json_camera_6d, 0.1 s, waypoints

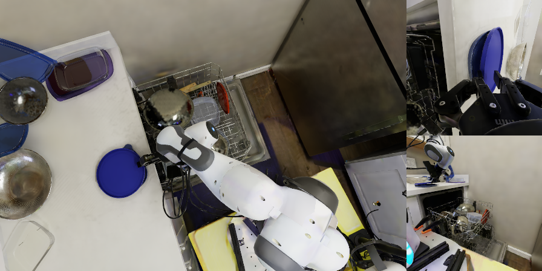R -233 110 1104, -77 37 53, -56 4 -83, 28. Camera 1160, 0 -19 -98
{"arm": {"position": [-0.233, 0.110, 1.104], "rotation": [0.324, 0.930, -0.176, -0.556, 0.037, -0.830], "gripper": 0.028}}

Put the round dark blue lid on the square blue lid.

{"arm": {"position": [-0.200, 0.093, 1.105], "rotation": [0.331, 0.926, -0.183, -0.599, 0.056, -0.799], "gripper": 0.028}}
